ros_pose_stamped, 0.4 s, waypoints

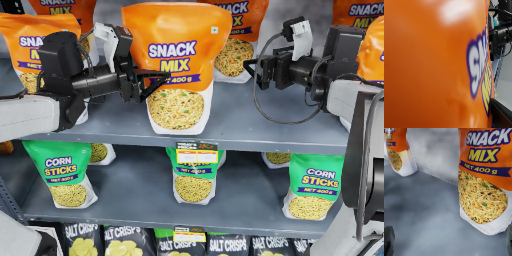R 427 -164 161, 70 69 -16, 69 -72 -7, 98. L 340 61 183, 46 -89 0, -89 -46 1, 71. Camera -246 -51 551, 74 5 -67, 7 -100 0
right_pose: {position: {x: 0.4274, y: -0.1638, z: 0.1613}, orientation: {x: -0.715, y: -0.264, z: -0.589, w: 0.268}}
right_gripper: {position: 0.0979}
left_pose: {position: {x: 0.3404, y: 0.0607, z: 0.1828}, orientation: {x: 0.605, y: -0.364, z: 0.603, w: 0.371}}
left_gripper: {position: 0.0709}

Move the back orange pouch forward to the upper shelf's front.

right_pose: {position: {x: 0.3645, y: -0.1630, z: 0.1718}, orientation: {x: -0.710, y: -0.305, z: -0.575, w: 0.268}}
right_gripper: {position: 0.0980}
left_pose: {position: {x: 0.3818, y: 0.0409, z: 0.1810}, orientation: {x: 0.596, y: -0.359, z: 0.600, w: 0.395}}
left_gripper: {position: 0.0338}
